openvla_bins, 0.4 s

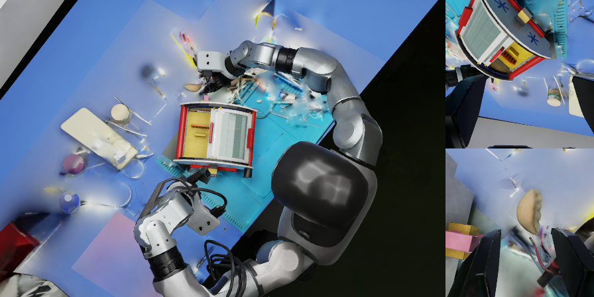R -47 -173 1220, -66 29 69, -6 -94 34, 40. L -67 70 984, 11 -23 97, -79 57 23, 73. Camera 1206, 0 -18 -98

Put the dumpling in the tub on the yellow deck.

121 128 136 139 125 128 122 128 128 128 128 128 128 229
